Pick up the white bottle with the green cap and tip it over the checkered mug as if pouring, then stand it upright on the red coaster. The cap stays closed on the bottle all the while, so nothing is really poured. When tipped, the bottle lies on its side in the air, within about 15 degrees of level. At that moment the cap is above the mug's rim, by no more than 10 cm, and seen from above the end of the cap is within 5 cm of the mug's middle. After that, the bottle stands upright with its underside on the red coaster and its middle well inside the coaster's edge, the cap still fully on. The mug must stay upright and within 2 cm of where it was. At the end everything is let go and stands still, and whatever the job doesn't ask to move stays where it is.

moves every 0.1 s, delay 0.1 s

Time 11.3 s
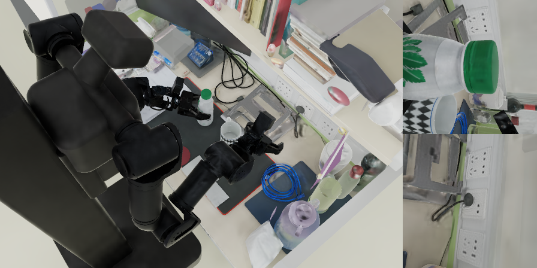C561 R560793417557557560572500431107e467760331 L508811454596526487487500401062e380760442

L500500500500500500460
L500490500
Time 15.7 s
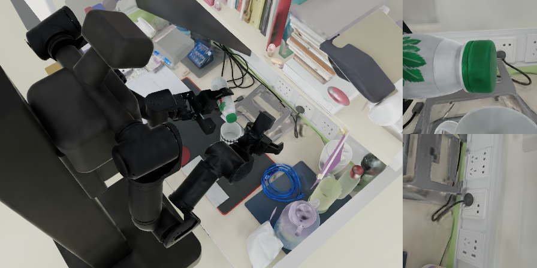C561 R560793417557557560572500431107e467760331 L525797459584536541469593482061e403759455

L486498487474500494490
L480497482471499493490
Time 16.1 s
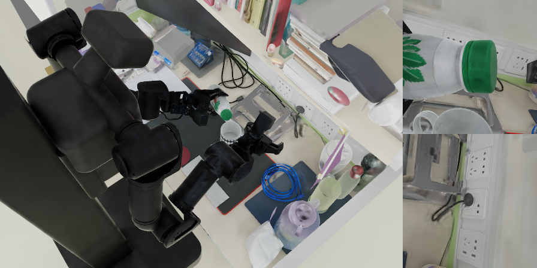C561 R560793417557557560572500431107e467760331 L519796452587541526477582448061e392759453

L466499471470499494490
L462501467470499494490
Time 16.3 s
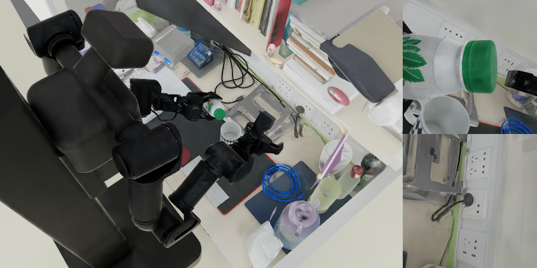C561 R560793417557557560572500431107e467760331 L514795446590541516480570431061e383759451

L459503463470499494490
L455507461470499495490
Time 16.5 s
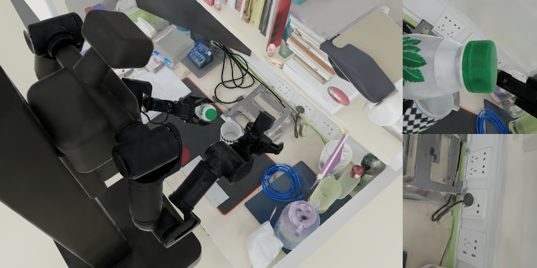C561 R560793417557557560572500431107e467760331 L507794438592539507484554417061e374757447

L453509458470500495490
L454515459472500496490
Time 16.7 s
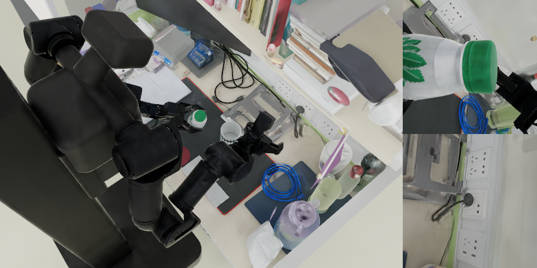C561 R560793417557557560572500431107e467760331 L498794429594534498486535407061e365754444

L455521461474499497490
L465525470481499498490
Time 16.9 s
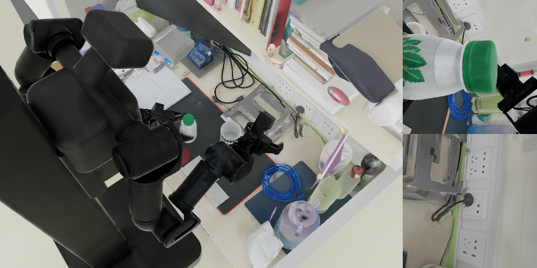C561 R560793417557557560572500431107e467760331 L490796421595529492487516402061e359751441

L474528478487500499490
L487524489493500500490
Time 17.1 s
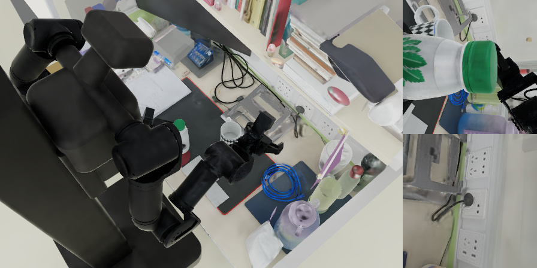C561 R560793417557557560572500431107e467760331 L484801415596526489487504401061e356749439

L494520495
L499513499
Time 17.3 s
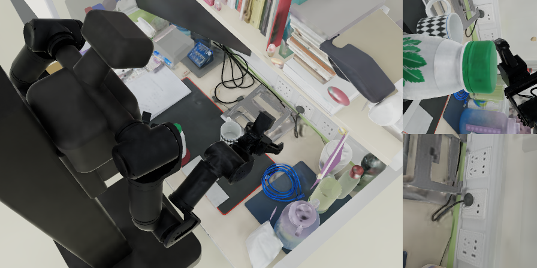C561 R560793417557557560572500431107e467760331 L481806413596526488487500401061e357749438

L501510500
L501507500
